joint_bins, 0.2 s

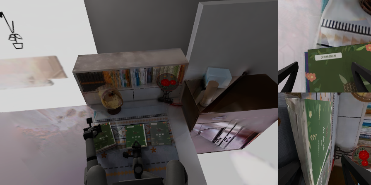R joints 7 23 -58 -103 -75 57 2, 422 -3 45, 96 2 -29, 29 0 96, 61. L joints -8 13 14 -97 15 62 -1, 575 353 89, 66 10 -75, 20 -98 4, 90. Camera -113 -13 1204, 70 -4 -71, -8 -100 -3

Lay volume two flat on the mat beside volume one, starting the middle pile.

135 126 134 127 118 123 124 173 126 124 130 133 127 125 131 253
